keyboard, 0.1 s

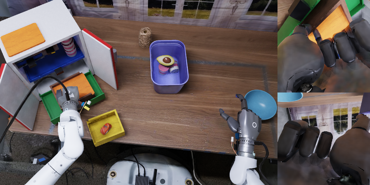R 382 952 411, -23 58 78, -73 43 -53, 76, tips -67 -120 237, -65 -209 236, -22 -139 132, -6 -145 127, 10 -152 120. L -275 1024 471, -9 99 14, -56 -16 81, 5, tips -46 161 218, -47 175 219, -24 151 121, -4 154 117, 18 153 117. Camera 1118, 0 90 45, 100 0 0

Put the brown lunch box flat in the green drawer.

L> r2 z7 thumb -2 -3 1 index -1 2 1
